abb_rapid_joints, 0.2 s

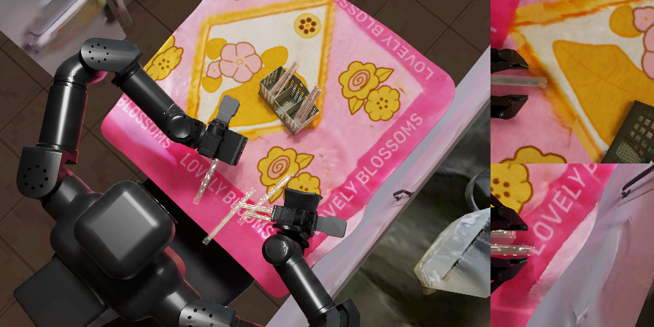R joints -70 -65 106 -135 -137 -47 -86, 368 -293 67, 19 -31 -93, -86 -51 -1, 36. L joints -89 35 -117 -124 162 -23 71, 367 69 55, 17 5 -98, 31 -95 0, 36. Camera 196 -193 1473, 12 12 -99, 68 -74 0
T_ROB_R: MoveAbsJ [-70.0,-65.3,106.4,-134.7,-137.1,-47.4,-86.2], vmax, fine, tool0;
T_ROB_R: g_MoveTo 35.6;
T_ROB_L: MoveAbsJ [-88.8,35.3,-116.8,-124.1,161.7,-22.8,70.7], vmax, fine, tool0;
T_ROB_L: g_MoveTo 36.2;

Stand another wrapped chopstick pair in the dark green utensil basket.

T_ROB_R: MoveAbsJ [-71.8,-65.5,108.9,-134.6,-140.1,-49.0,-83.8], vmax, fine, tool0;
T_ROB_R: g_MoveTo 36.0;
T_ROB_L: g_MoveTo 36.4;
